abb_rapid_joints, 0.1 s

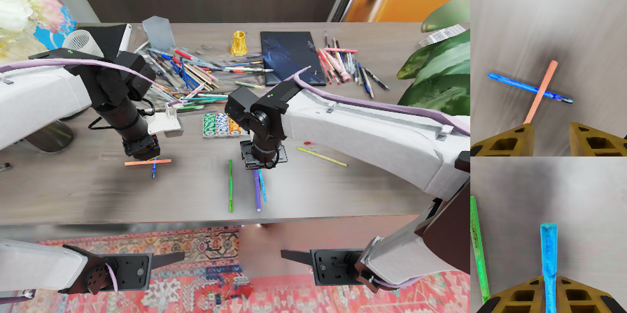R joints 43 107 81 -63 0 36, 252 -76 69, 0 0 -100, 11 -99 0, 5. L joints -19 98 77 -69 0 45, 288 208 106, 0 -1 -100, -90 -43 0, 25. Camera 56 -2 553, 42 -2 -91, -2 -100 1
T_ROB_R: MoveAbsJ [42.8,107.4,80.6,-63.3,0.1,36.4], vmax, fine, tool0;
T_ROB_R: g_MoveTo 5.2;
T_ROB_L: MoveAbsJ [-19.5,97.6,76.8,-69.2,0.4,45.1], vmax, fine, tool0;
T_ROB_L: g_MoveTo 24.8;

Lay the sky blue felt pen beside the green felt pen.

T_ROB_R: MoveAbsJ [48.0,112.1,85.1,-62.8,-0.2,47.2], vmax, fine, tool0;
T_ROB_R: g_MoveTo 0.0;
T_ROB_L: MoveAbsJ [-12.5,94.7,76.2,-70.7,2.3,72.8], vmax, fine, tool0;
T_ROB_L: g_MoveTo 25.0;
